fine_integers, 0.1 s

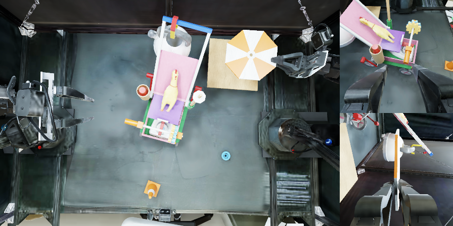R 226 -317 252, 25 96 -11, -2 12 99, 4. L 60 199 334, 1 -87 -50, -100 -1 0, 36. Camera 11 3 855, 8 -1 -100, 1 -100 2
22556,-31652,25165,2205,21884,19479,385,5986,19895,33363,15922,-15688,9208,3604

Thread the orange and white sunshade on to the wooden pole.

19706,-28233,31120,2767,21349,21511,0,5971,19916,33345,15919,-15691,9211,3634
